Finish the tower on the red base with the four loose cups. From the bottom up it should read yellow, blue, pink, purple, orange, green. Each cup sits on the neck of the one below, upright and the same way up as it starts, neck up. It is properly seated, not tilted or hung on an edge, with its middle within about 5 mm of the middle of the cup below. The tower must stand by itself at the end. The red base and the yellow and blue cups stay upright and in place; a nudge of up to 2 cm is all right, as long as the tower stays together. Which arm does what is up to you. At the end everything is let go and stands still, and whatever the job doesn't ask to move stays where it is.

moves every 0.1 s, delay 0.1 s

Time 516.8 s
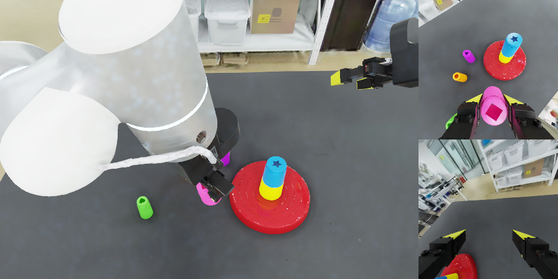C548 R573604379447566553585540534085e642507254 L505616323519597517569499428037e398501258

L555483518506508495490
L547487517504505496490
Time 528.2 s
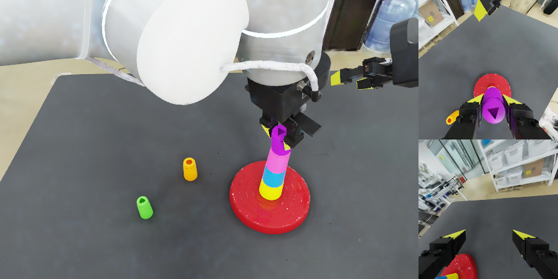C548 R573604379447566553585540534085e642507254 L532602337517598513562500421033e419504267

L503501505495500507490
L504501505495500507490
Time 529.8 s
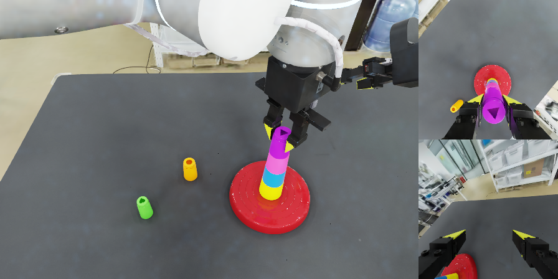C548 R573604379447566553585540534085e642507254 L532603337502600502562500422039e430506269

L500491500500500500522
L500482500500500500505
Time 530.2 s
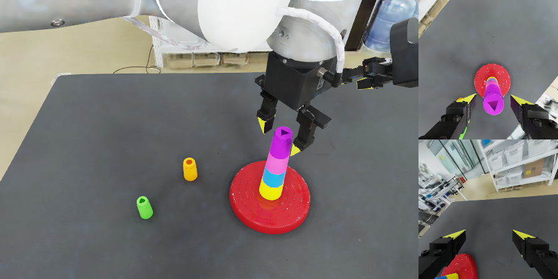C548 R573604379447566553585540534085e642507254 L530599335501600501562500421061e426503267

L440497495
L433520506
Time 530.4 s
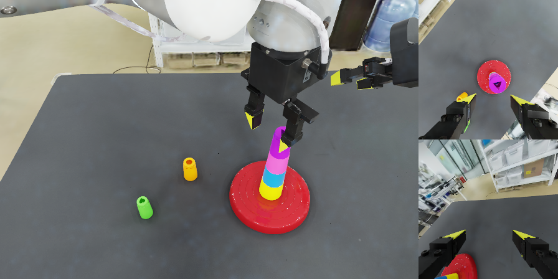C548 R573604379447566553585540534085e642507254 L517596335503600503561501421061e417501263

L432543514498498502500
L436551518497498502500
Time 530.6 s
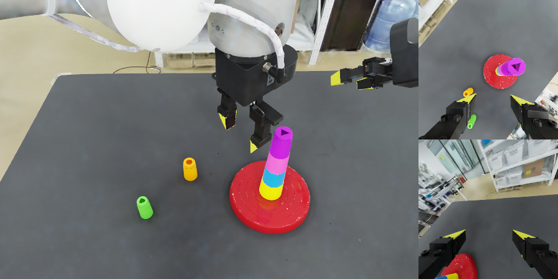C548 R573604379447566553585540534085e642507254 L507602337502600503561501421061e412501263

L447553523498499501500
L453554526
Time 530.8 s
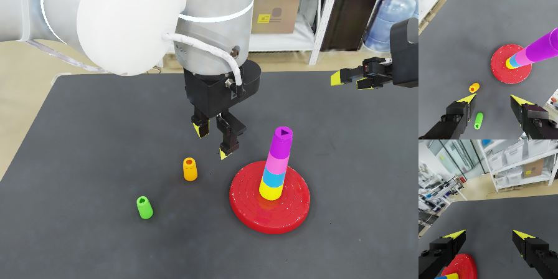C548 R573604379447566553585540534085e642507254 L495614343501600502561501421061e406504266

L466549525498498501500
L477544522498498502500
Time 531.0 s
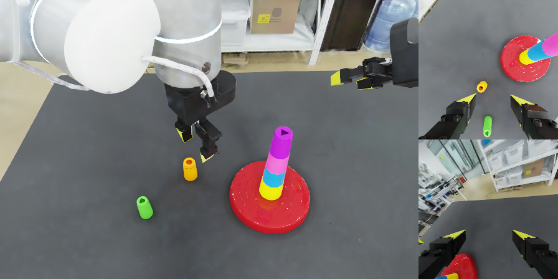C548 R573604379447566553585540534085e642507254 L490621346501600501562500421061e405507269

L491530518
L498519514
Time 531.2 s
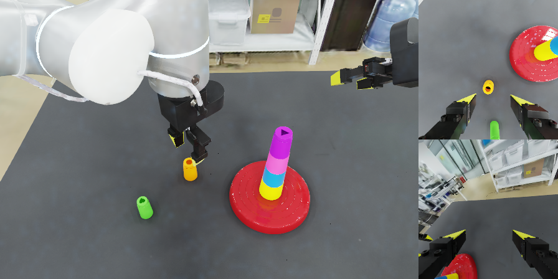C548 R573604379447566553585540534085e642507254 L487627350500600500562500422061e406510272

L501508509
L500503505
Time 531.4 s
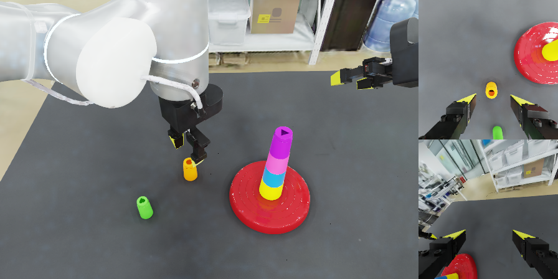C548 R573604379447566553585540534085e642507254 L488629352500600500562500422061e407511273

L500501502
hold
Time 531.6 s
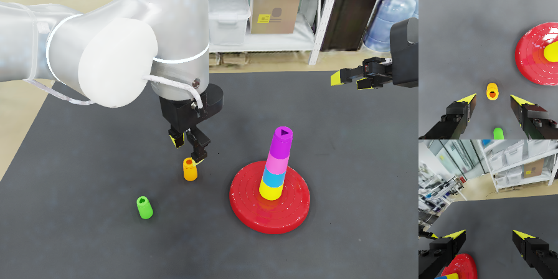C548 R573604379447566553585540534085e642507254 L487630352500600500562500422061e407512274

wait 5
L500505500
L500511500
L500522499
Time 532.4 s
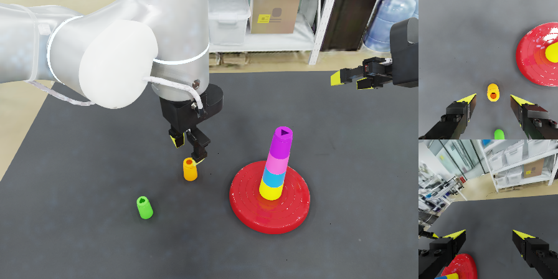C548 R573604379447566553585540534085e642507254 L488631353500600501562501422061e407513274

L499529498
L498530496
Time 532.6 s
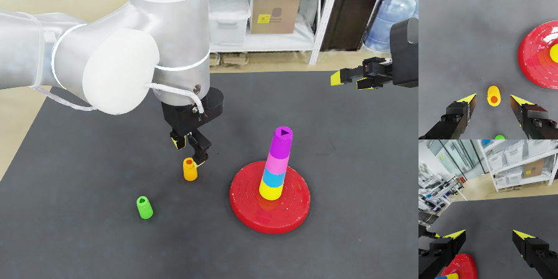C548 R573604379447566553585540534085e642507254 L488635353500600502562501422061e408514276

L498526496
L499517497499500500480
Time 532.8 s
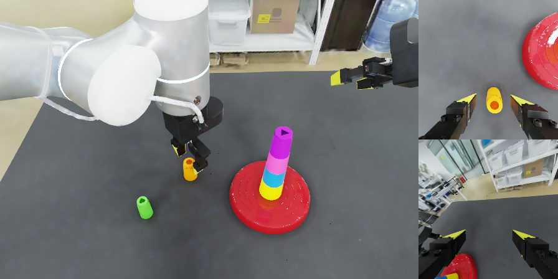C548 R573604379447566553585540534085e642507254 L488640353500600501562501422061e408516278

L499511498499500500480
L499506498499500500461
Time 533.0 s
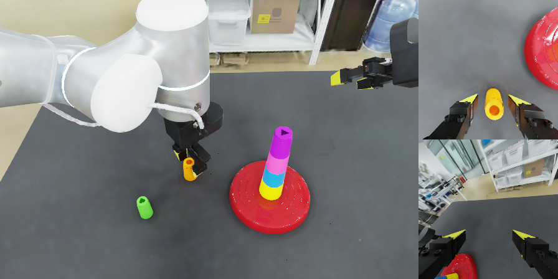C548 R573604379447566553585540534085e642507254 L488642352500600501562500422043e408517279

L499503499499500500471
L500501499500500500483
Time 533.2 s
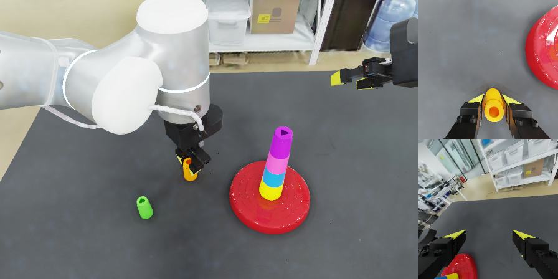C548 R573604379447566553585540534085e642507254 L488643352500600500562500422029e408518279

L500501499500500500486
L500491499500500500486
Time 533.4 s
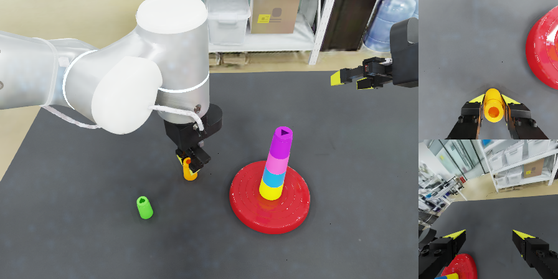C548 R573604379447566553585540534085e642507254 L488643352500600500562500422029e408517279

L500482498500500500486
L512460493502500497490
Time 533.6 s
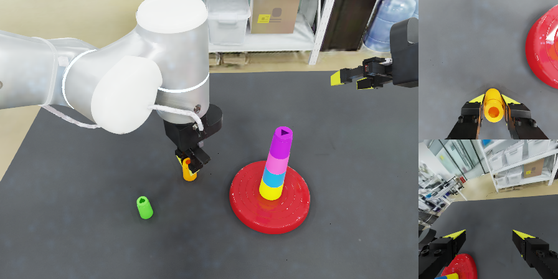C548 R573604379447566553585540534085e642507254 L487641352500600500563500422029e408516278

L524443488504501495490
L534435482507501492490
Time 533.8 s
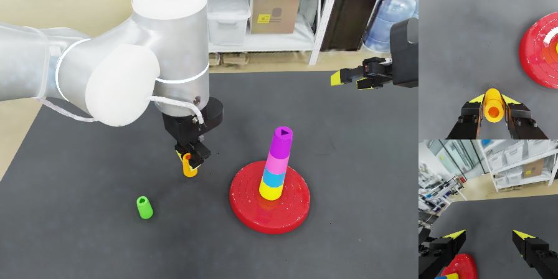C548 R573604379447566553585540534085e642507254 L491632350503600502563500422029e407512274

L539435479509501489490
L539439474510501488490
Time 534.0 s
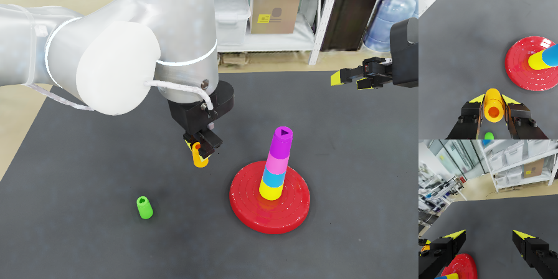C548 R573604379447566553585540534085e642507254 L498619347510599508563500422029e404508269

L538441473510501487490
L539444471509501488490
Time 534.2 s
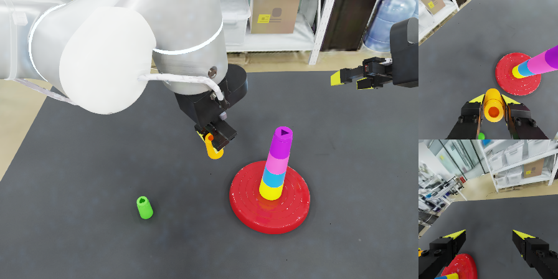C548 R573604379447566553585540534085e642507254 L506608343519597515563500422029e402504264

L539447471508501489490
L537456473507502492490
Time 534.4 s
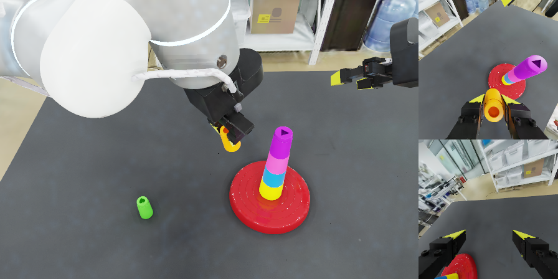C548 R573604379447566553585540534085e642507254 L513598338526594521563500423029e400501259

L534464476505502494490
L525478482503501496490
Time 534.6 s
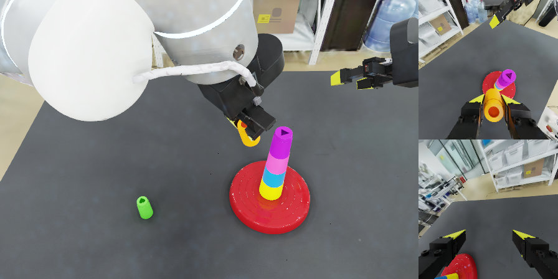C548 R573604379447566553585540534085e642507254 L520591334530592524563500422029e400499257

L517487487502501498490
L508495493
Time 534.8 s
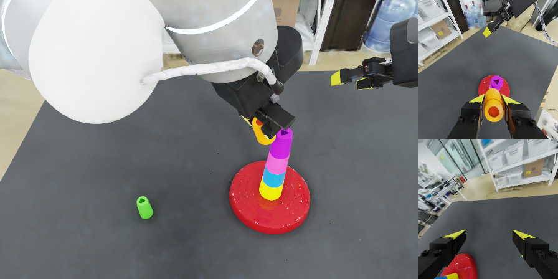C548 R573604379447566553585540534085e642507254 L523589331532591525562500422029e401498256

L503498497
L501499499
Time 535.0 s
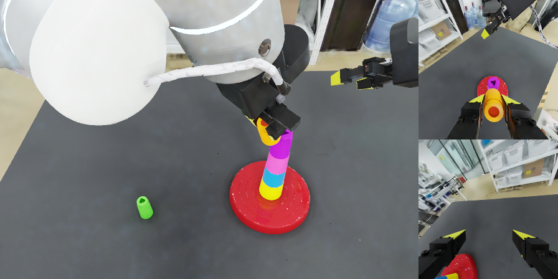C548 R573604379447566553585540534085e642507254 L524588331532591525562500422029e401498256

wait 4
L508501504
L515503510
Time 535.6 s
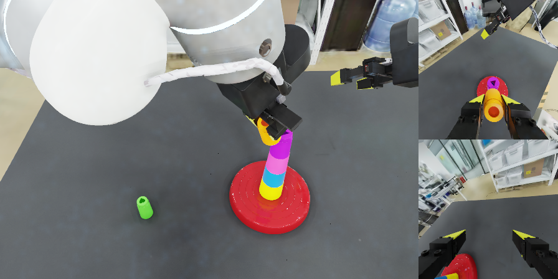C548 R573604379447566553585540534085e642507254 L524588331532591525562500422029e402498256

L515504510
L511504508
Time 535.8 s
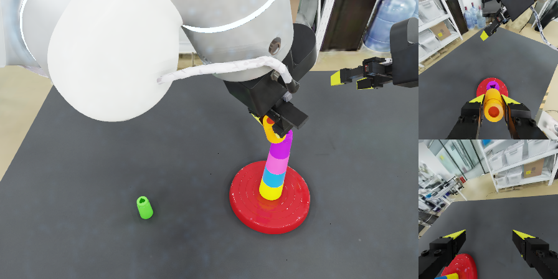C548 R573604379447566553585540534085e642507254 L527589333532591525562500421029e405499258

L508503507
L507502506
